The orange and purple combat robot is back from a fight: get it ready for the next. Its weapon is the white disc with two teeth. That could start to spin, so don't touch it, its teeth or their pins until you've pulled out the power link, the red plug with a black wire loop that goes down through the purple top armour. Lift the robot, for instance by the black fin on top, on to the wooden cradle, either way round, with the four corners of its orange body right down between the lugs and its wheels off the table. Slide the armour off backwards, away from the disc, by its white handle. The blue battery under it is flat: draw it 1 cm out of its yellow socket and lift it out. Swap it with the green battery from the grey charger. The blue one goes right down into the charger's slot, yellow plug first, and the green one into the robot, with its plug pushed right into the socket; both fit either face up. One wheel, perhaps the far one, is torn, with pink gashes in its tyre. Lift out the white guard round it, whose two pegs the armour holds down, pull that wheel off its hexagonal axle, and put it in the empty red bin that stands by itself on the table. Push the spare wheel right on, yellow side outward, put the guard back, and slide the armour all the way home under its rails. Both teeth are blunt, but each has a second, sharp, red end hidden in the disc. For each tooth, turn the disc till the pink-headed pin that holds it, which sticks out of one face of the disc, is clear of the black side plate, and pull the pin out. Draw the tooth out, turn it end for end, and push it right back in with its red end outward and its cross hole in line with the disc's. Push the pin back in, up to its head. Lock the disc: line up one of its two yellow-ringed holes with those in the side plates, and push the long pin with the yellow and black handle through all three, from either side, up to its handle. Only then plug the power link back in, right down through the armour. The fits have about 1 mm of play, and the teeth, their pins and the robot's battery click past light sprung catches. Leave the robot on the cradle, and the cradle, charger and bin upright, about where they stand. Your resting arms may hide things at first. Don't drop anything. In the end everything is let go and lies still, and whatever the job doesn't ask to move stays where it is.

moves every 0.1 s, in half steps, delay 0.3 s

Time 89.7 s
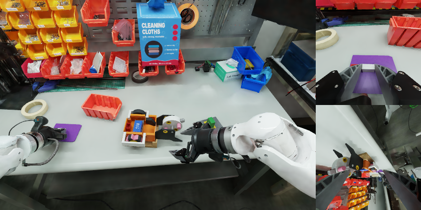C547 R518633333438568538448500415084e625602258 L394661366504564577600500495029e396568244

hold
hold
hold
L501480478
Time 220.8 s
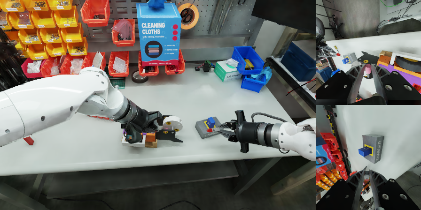C547 R562640350444563554515572432011e591532265 L502632345550584521413550507013e420548266

R549520492469514510490e523522511
R549522492469514510490e538528505
R543516495468514512490
R545518493469514510490
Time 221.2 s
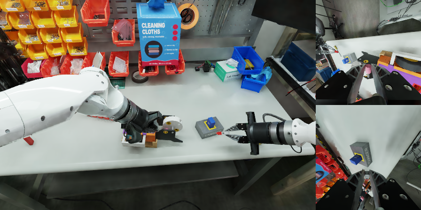C547 R572644347443570543502554416012e592535269 L502632345550584521413550507013e420548266

R545522493469514508490e546536500
R545524493467516508490e555542493
R536520498469516508490
R537524496469516506490
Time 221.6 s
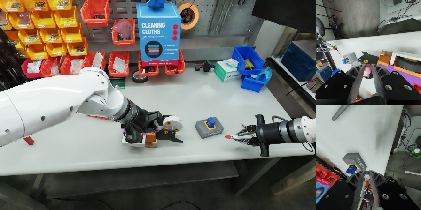C547 R581649345442575532489531406012e598541271 L502632345550584521413550507013e420548266

R529534495471514505490
R522536499475512503490
R514526500481508504490
R506522503492504501490
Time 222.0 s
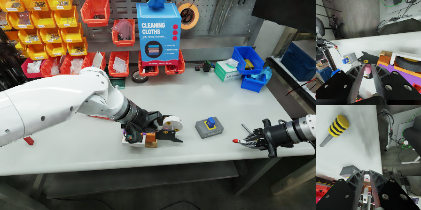C547 R588654343441578521477508403012e604549273 L502632345550584521413550507013e420548266

R502522502
R500522500
R500518500
R500516500
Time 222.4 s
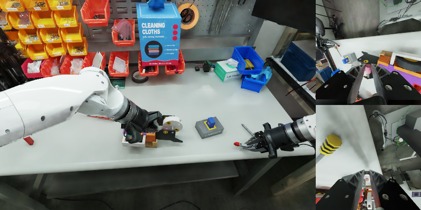C547 R590659343441579517473500404012e605554276 L502632345550584521413550507013e420548266

R500514502
R500516500
R500514500
R500508500
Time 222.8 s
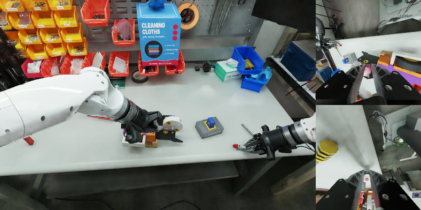C547 R590662343441579516473500404012e606555278 L502632345550584521413550507013e420548266

hold
hold
hold
hold
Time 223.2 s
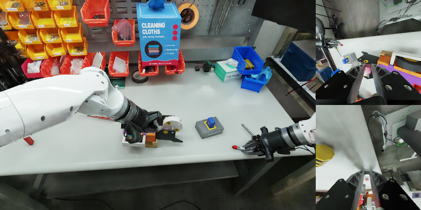C547 R590664343441579516473500404012e606556278 L502632345550584521413550507013e420548266

R500500500500500500517
R500500500500500500517
R500500500500500500514
hold
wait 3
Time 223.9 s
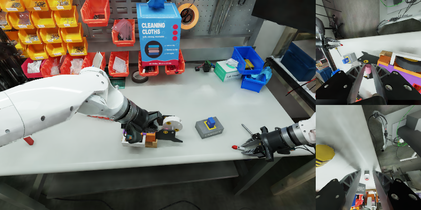C547 R590664343441579516473500404028e605555279 L502632345550584521413550507013e420548266

R498498502496500487500
R496494501491500475500
R490490503492500467500
R490494499490500465500
R490496497488498464500
R492496499490498465500
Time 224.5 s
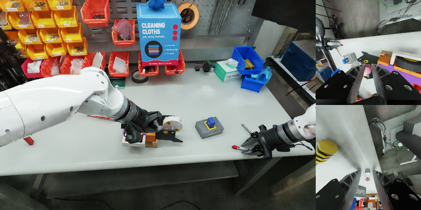C547 R589663344454588514472500404028e598550280 L502632345550584521413550507013e420548266

R490498501490498465500
R488498501490498465500
R488500501490498465500
R488502499490498465500
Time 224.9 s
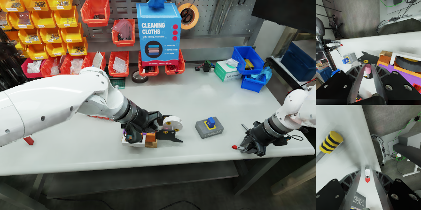C547 R588663344478597506472500404028e583542283 L502632345550584521413550507013e420548266

R488500501490498465500
R488500501488498464500
R488500501488498464500
R488500503490498465500
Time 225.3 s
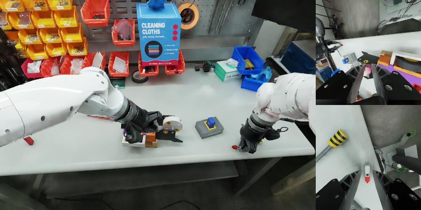C547 R587663344504600500473501404028e566541287 L502632345550584521413550507013e420548266

R488500503490500467500e436524514
R488502503490500467500e440532515
R490504503490498467500
R490506503490498467500
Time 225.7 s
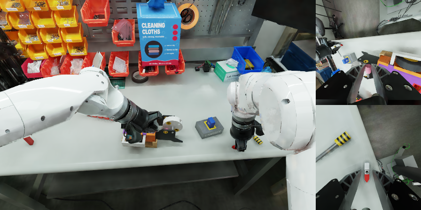C547 R585663344529595492473500404028e551545290 L502632345550584521413550507013e420548266

R492504503493498473500
R494504503496498481500
R500500502499500492500e500508504
Re510500503
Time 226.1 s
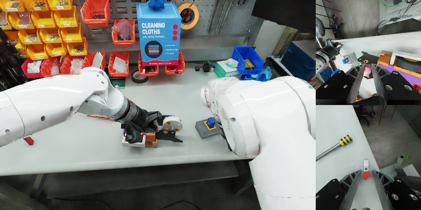C547 R583664344549586486473499404028e542551293 L502632345550584521413550507013e420548266

hold
hold
hold
hold
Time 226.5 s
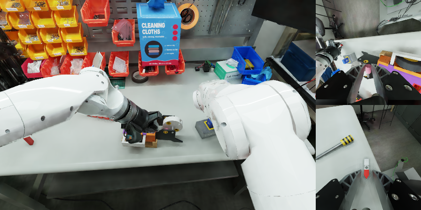C547 R583664345552584485473500404028e540554293 L502632345550584521413550507013e420548266

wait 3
R500500500500500498472
R500500500500500498472
R498500500500500500485
R500502500500500500490
R500502500500500500490
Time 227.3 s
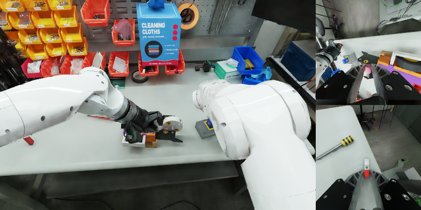C547 R583664345553584486473500404013e540553293 L502632345550584521413550507013e420548266

R500500500500500500490
R500476500504502500490
R498454500508504503490
R495452505522510505490
R491466505531516508490
R486474498533520510490e535438460
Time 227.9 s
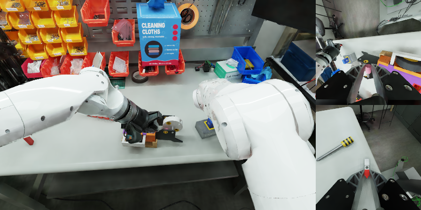C547 R583660345552585487472503404011e540550291 L502632345550584521413550507013e420548266

R486476498531520510490e541442461
R478478499531520514490
R480478502531520514490
R482478502531520514490
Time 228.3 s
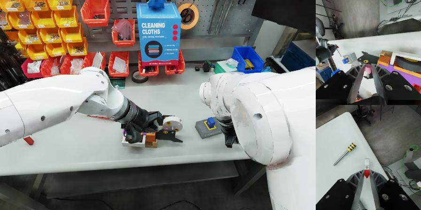C547 R581653346546589502459523412011e544539283 L502632345550584521413550507013e420548266

R482478500530520516490
R482478502528520518490
R482478502528520518490
R479480504528520518490
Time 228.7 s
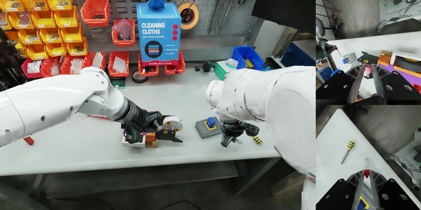C547 R577649348537591516443536426011e549531275 L502632345550584521413550507013e420548266

R480480502526520519490
R480480502526520521490e533478464
R481480504526520521490e535480464
R477482503525520523490
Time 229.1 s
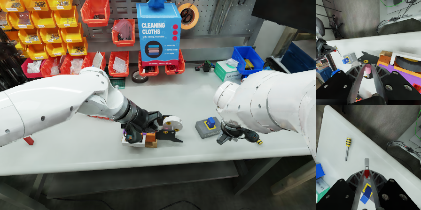C547 R573645349528591530428541443011e552525267 L502632345550584521413550507013e420548266

R477480503525518525490
R478482501523518527490
R480482502521520527490
R482482502521520527490
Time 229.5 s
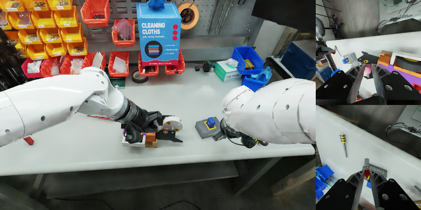C547 R569641351520588543416538460011e557522261 L502632345550584521413550507013e420548266

R479482504521518527490
R478484501519516528490
R477484503518516530490e549500482
R479484504518518532490e554504485
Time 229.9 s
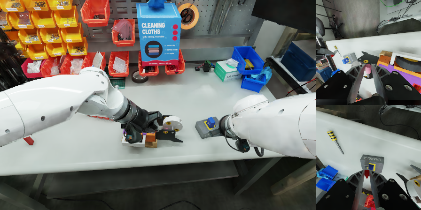C547 R563636352508582556405523480011e564520255 L502632345550584521413550507013e420548266

R476486501516516532490
R474486501516514532490
R473484503516514534490
R475486503514514536490
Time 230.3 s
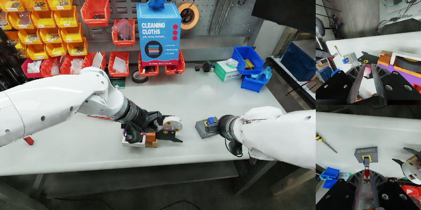C547 R559633354498574567400503493011e573520252 L502632345550584521413550507013e420548266

R475486503512512536490
R475488503512510536490
R475488503512510536490
R473492503510510537490
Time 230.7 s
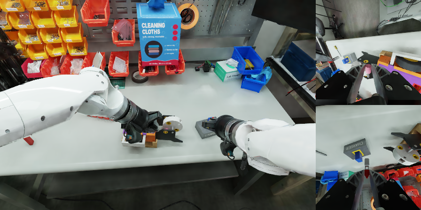C547 R553629355487564575402478502011e583523252 L502632345550584521413550507013e420548266

R471494503510510537490e567542514
R471494503509508539490e568548518
R468494500509506539490
R471498503507506539490
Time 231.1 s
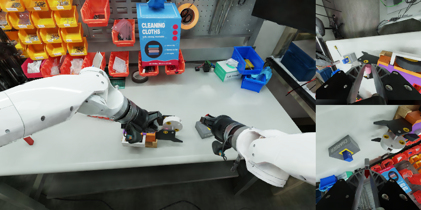C547 R548626357478552582412453506011e594529254 L502632345550584521413550507013e420548266

R469502502505504539490
R471508503504502533490
R475510503503502523490
R480510502502500516490
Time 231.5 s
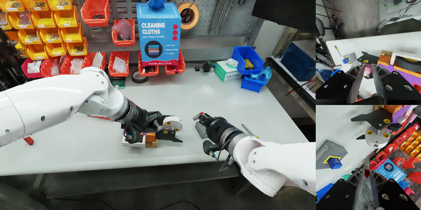C547 R542625357468539586429430505011e605539258 L502632345550584521413550507013e420548266

R484508502503500512490
R488508503501502506490
R486508500
R488508501
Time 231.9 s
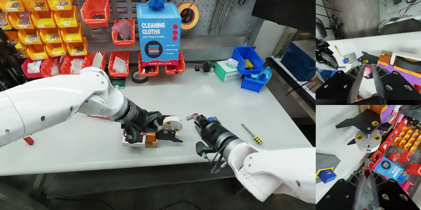C547 R538627358463533587438421504011e610547263 L502632345550584521413550507013e420548266

R490510501
R492506501
R494500501
hold
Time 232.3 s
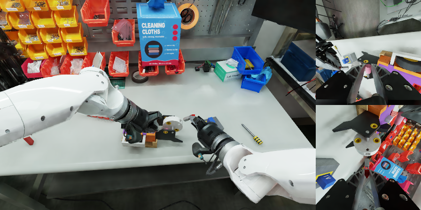C547 R535629358464533587439421504011e610550267 L502632345550584521413550507013e420548266

hold
hold
hold
R498500498500500498490
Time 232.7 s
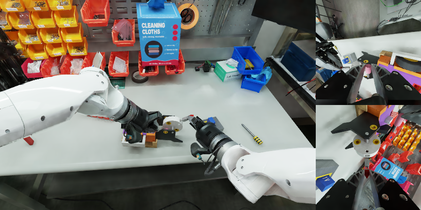C547 R534629358463532587439421504011e609550268 L502632345550584521413550507013e420548266

R495500495501500494490
R493504495
R490506497
R490508499
R488508501
R492504501
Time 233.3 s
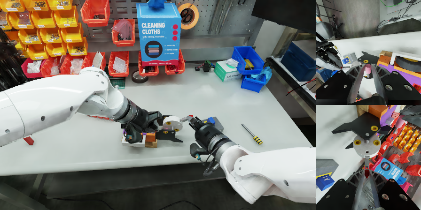C547 R534629358464533587437422504011e608549269 L502632345550584521413550507013e420548266

R492504501
R490506501
R492506501
R492506501
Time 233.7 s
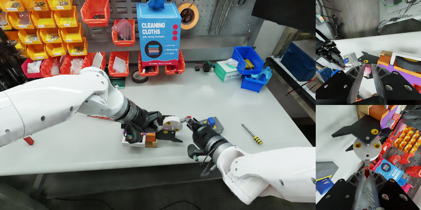C547 R532630358464533587437422504011e607550271 L502632345550584521413550507013e420548266

R490508501
R492506499
R490506499
R488506501
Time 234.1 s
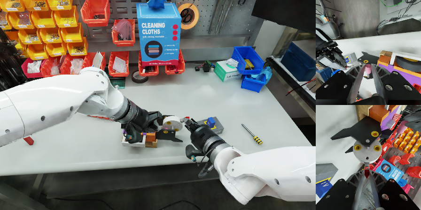C547 R530632358465533587437422504011e606551274 L502632345550584521413550507013e420548266

R490506501
R492506501
R490508501
R492506499
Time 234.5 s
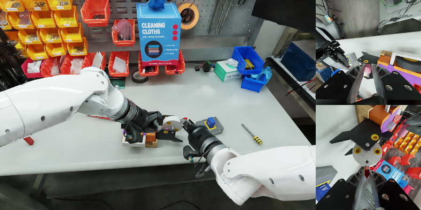C547 R528633358464533587437422504011e605553276 L502632345550584521413550507013e420548266

R492506499
R490508501
R492508501
R496504500
